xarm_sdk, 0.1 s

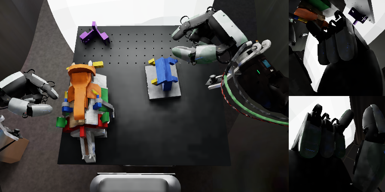R 472 -55 242, -3 99 16, -100 -2 -7, 19, tips 40 94 67, 43 52 75, 23 76 1, 39 72 -12, 53 71 -25. L 370 269 120, -8 -97 21, 95 -14 -29, 24, tips 33 -98 75, 36 -51 82, 15 -76 10, 30 -76 -4, 44 -76 -15. Camera 144 0 700, 39 3 -92, 2 -100 -3
right.set_servo_cartesian([472.1, -55.5, 241.8, -22.4, 79.9, 69.0])
right.set_gripper_position(170)
right.move_thumb(40.3, 93.8, 67.4)
right.move_index(43.3, 52.3, 74.9)
right.move_middle(23.1, 75.8, 0.5)
right.move_ring(38.8, 72.3, -11.8)
right.move_little(53.2, 71.1, -24.9)
left.set_servo_cartesian([370.3, 269.2, 119.8, -53.7, 69.0, -150.1])
left.set_gripper_position(217)
left.move_thumb(33.1, -97.7, 75.5)
left.move_index(36.1, -51.3, 82.0)
left.move_middle(14.8, -76.4, 9.9)
left.move_ring(30.5, -76.3, -3.8)
left.move_little(43.9, -76.4, -14.8)

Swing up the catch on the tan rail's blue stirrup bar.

right.set_servo_cartesian([472.0, -55.4, 241.7, -22.4, 79.9, 69.1])
right.set_gripper_position(222)
right.move_thumb(40.3, 93.1, 67.3)
right.move_index(43.3, 52.8, 74.7)
left.set_servo_cartesian([369.5, 255.6, 117.9, -54.2, 68.7, -150.4])
left.set_gripper_position(275)
left.move_thumb(33.1, -97.3, 75.4)
left.move_index(36.1, -51.8, 81.8)
